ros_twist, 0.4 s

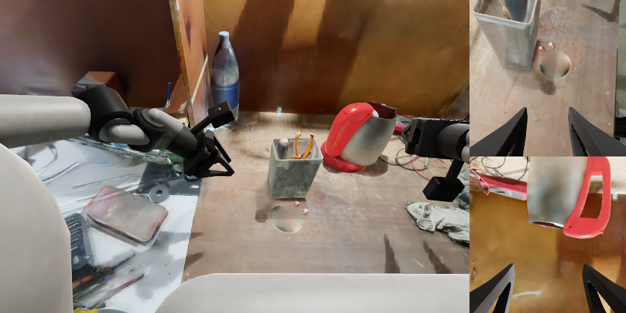R 431 -326 258, 82 -17 -54, 17 98 -6, 62. L 399 77 193, 6 -73 -68, -97 -19 12, 37. Base. Camera 66 61 567, 70 0 -72, 0 -100 0

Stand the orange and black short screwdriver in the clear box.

right_twist: {linear: {x: 0.000, y: 0.000, z: 0.000}, angular: {x: 0.00, y: 0.00, z: 0.00}}
right_gripper: {position: 0.063}
left_twist: {linear: {x: -0.058, y: 0.098, z: -0.043}, angular: {x: 0.46, y: 0.16, z: 0.12}}
left_gripper: {position: 0.033}
cmd_vel: {linear: {x: 0.000, y: 0.000}, angular: {z: 0.000}}
